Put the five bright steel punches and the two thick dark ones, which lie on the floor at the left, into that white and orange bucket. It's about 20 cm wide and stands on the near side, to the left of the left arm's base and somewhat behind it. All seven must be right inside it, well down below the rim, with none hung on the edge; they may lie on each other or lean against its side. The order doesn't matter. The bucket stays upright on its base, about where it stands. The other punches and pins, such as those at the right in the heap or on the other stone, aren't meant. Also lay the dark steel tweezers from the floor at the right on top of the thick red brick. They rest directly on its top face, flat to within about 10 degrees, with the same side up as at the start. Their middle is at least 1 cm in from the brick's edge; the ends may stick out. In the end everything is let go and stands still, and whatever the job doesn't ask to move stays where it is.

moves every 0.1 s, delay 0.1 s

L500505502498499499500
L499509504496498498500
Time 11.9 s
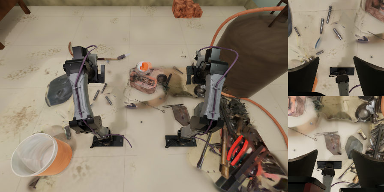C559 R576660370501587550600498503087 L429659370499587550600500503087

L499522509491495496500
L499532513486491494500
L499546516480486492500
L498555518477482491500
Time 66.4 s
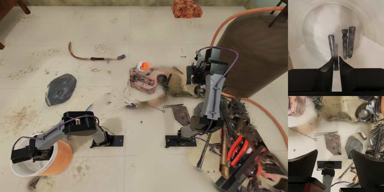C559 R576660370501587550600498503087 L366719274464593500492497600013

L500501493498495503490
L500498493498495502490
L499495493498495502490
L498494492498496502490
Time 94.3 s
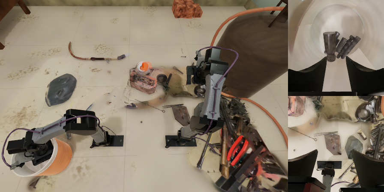C559 R576660370501587550600498503087 L366710275473594477438501578048

L493423498498501505500
L492422499497501505500
L493434506496507503500
L491446513495512501500
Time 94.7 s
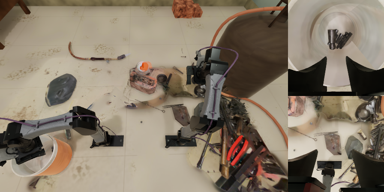C559 R576660370501587550600498503087 L365683274468592476438499578048

L492468525494522497500
L491481535493529494500
L494493545491537492500
L495500550489542492500
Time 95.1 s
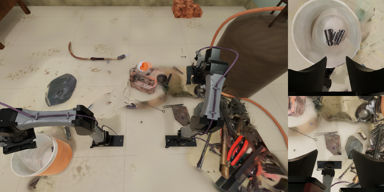C559 R576660370501587550600498503087 L363669283462590479455501589048

L498505552488546492500
L502506551487547492500
L504513545487546489500
L504520541486545487500
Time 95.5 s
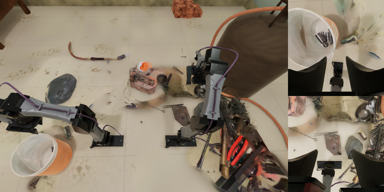C559 R576660370501587550600498503087 L362669301458590489500512599048

L503535531485543482500
L502549525484541476500
L502565515483539470507
L503574510484538466507
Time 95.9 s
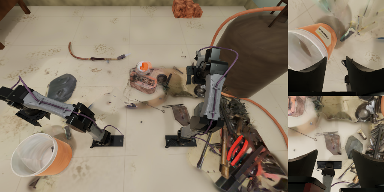C559 R576660370501587550600498503087 L363676311467594493541521589049

L506576505485537465507
L509574503487535465500
L510569502490531469500
L510564502492527473500
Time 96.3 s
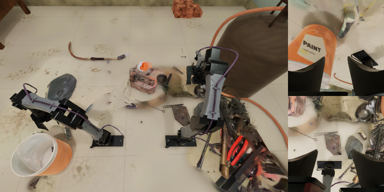C559 R576660370501587550600498503087 L364698312496599484573514567057

L509554502495520480500
L510546502496515484500
L509534502497510489500
L509527502498507491500
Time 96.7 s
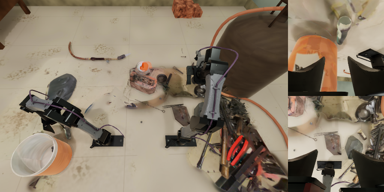C559 R576660370501587550600498503087 L365712312508597479584504554057

L509519503498506492500
L509515503499505493500
L509514503499504493500
L509514503498504493500
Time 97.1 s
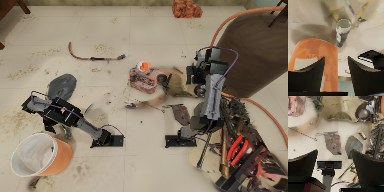C559 R576660370501587550600498503087 L365715312509597479586503552057

L509513503498504493500
L509513503498504493500
L509513503499503493500
L508513502499503493500
L509513502498503493500
L508513502498503493500
L508513502498503493500
L508513503499503493500
L509513503499503493500
L508513502499503493500
L508513502498503493500
L508513502498503493500
L508513502498503493500
L508513502499503493500
L508513502499503493500
L508510502499503494500
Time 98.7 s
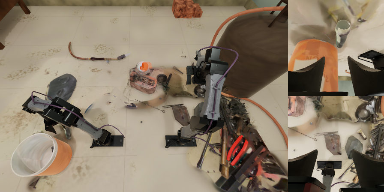C559 R576660370501587550600498503087 L365716312510597479586502551057

L507508502499503495500
L507508502499503495500
L507508502499503495500
L507508502499502495500
L507508502499502495500
L505507501499502496500
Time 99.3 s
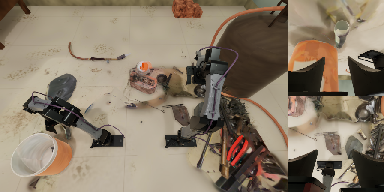C559 R576660370501587550600498503087 L365717312511597478587501550057

L504505501499502497500
L504505501499501497500
L504505501499501497500
L504505501
L504505501
L505510501500502498500
L507514500500502497500
L511524498499503497500
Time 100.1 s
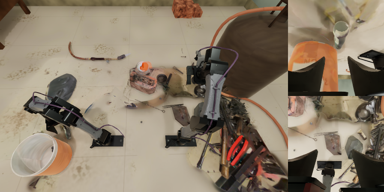C559 R576660370501587550600498503087 L366718312512597478587501550057

L513531497500504498500
L514533497499505498500
L514530497499505497500
L508524499500504498500
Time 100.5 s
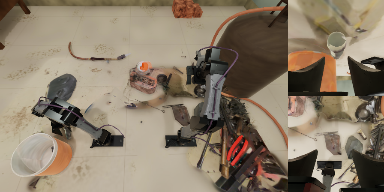C559 R576660370501587550600498503087 L369729311512597477588500547057

L506522499500503498500
L505518500
L506515499499501497500
L505510499499501497460
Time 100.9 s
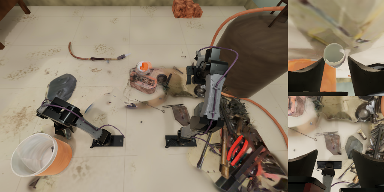C559 R576660370501587550600498503087 L370735311511597478589500546057

L504507500499501498460
L504506500499501498460
L504506500499501498467
L504506500500501498467
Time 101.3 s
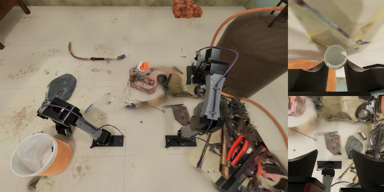C559 R576660370501587550600498503087 L370735311511597477589500545034

L504506500500501498467
L504506501
L504506500
L504506500
L504506500
L504506500
L504506500
L504506500
L504506500
L504501500
L504496500
L502483501
L498471503501501500490
L491449507505500505490
L477432513509499514490
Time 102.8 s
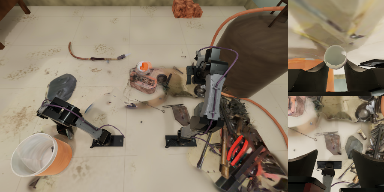C559 R576660370501587550600498503087 L374733310518595476589495546034

L472415516515498521490
L472406517519498526490
L479403517522498528490
L485402514523497529490
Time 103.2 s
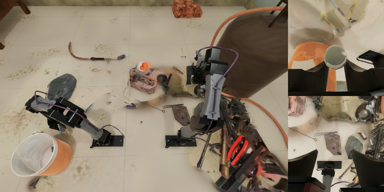C559 R576660370501587550600498503087 L367711315503599489589503546034

L493401511523497528490
L499400509523498529490
L503408500522495526490
L504416491522492524490
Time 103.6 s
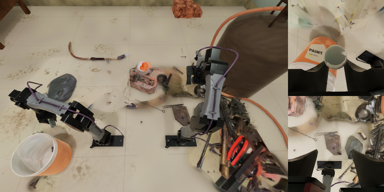C559 R576660370501587550600498503087 L365684318478597508585515551034

L500433473520486518490
L498446462519481514490
L494462446518475510490
L492472437517472508490
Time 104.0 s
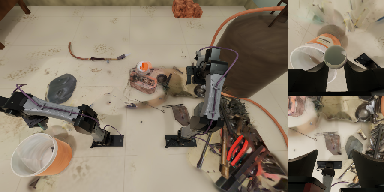C559 R576660370501587550600498503087 L365669306463591518572516568034

L494480434516471506490
L495486436516472505490
L496499448514478504490
L498507458511481503490
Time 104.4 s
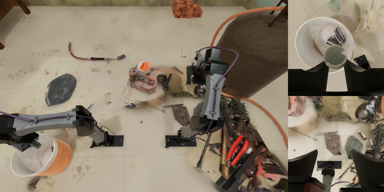C559 R576660370501587550600498503087 L365668281457589514543506590034

L498521476507488501490
L499536488505492496490
L501548498503496494490
L501551499501497494490
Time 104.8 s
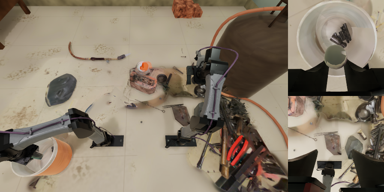C559 R576660370501587550600498503087 L364679271459590513530499595034

L502551500499498496490
L503548501499498498490
L502542503
L502537504
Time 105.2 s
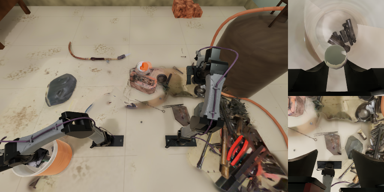C559 R576660370501587550600498503087 L365701269467593513528497596034

L500529504499499504490
L499524504499499504490
L498515504499499504490
L497509503500499504490
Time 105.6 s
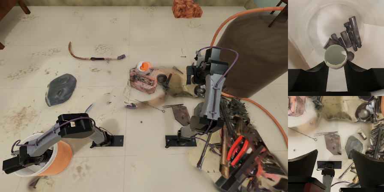C559 R576660370501587550600498503087 L366716270468594512528497596034

L496503503500499504490
L495499502500499504490
L495497503501500504490
L495497503501500504490
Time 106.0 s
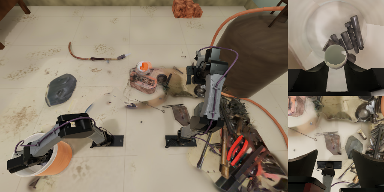C559 R576660370501587550600498503087 L367719270467594511527498596034

L495497503501500503490
L495497503501500503490
L495497503501500503490
L495497503501500504490
L495497503501500504490
L496497503501500503490
L496497504
L496497504
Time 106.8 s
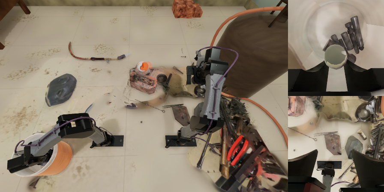C559 R576660370501587550600498503087 L367719269466594511527499596034

L496497503501500503514
L496497503501500503514
L496497503501500503513
L500498505
L502499507
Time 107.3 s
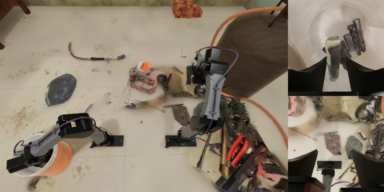C559 R576660370501587550600498503087 L365719269464593509527501596047

L502499506
L502498503
L502492502
L501486502
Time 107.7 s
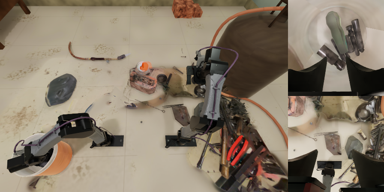C559 R576660370501587550600498503087 L365719270464593511527499596047

L499470501
L494454499
L487432496498500506500
L486420495498500507500
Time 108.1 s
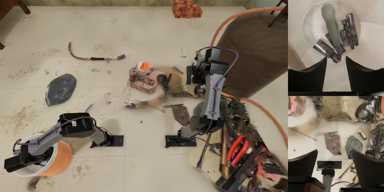C559 R576660370501587550600498503087 L368712271469594514527495596047

L486415496498500509500
L487415496498500509500
L489428497499500508500
L489441496500500507500
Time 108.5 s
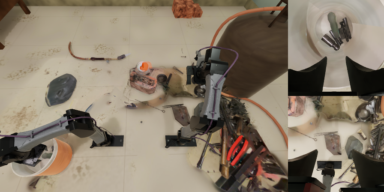C559 R576660370501587550600498503087 L366685271464592513527498596047

L491464496501500504500
L492476495501500503500
L494487496
L495493496
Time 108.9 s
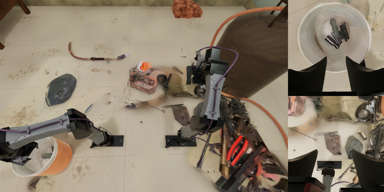C559 R576660370501587550600498503087 L365672272460591513528498596047

L496496495
L497497495
L496497495
L497498495
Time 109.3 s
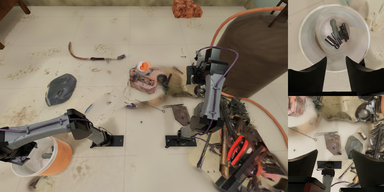C559 R576660370501587550600498503087 L364671272460590514528498596047

L497498495
L497498495
L497498495
L497498495
L497498495
L497498495
L498498495
L498498495
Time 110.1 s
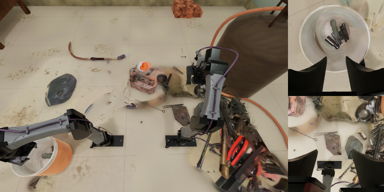C559 R576660370501587550600498503087 L364671272460590514528498596047

L498498496
L498498496
L498498496
L498498495
L498498495
L498499496
L499499496
L499499496
L499499496
L499499496
L499499496
R498503500499503501500 L499499496
R496507501497505502500 L499499497
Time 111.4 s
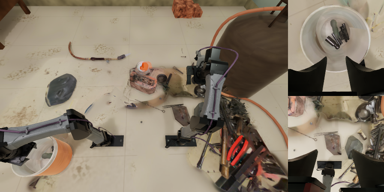C559 R576660370501587550600498502087 L364671271459590514528498596047

R492516501494512503500 L499499498
R488525502491517505500
R484537502488527506500
R481543504486535507500
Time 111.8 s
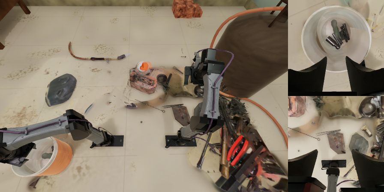C559 R573664370502589545600501494087 L364671271459590514528498596047

R479550502485542506500
R479552502486547504500
R479552500489550500492
R480551500492551497492
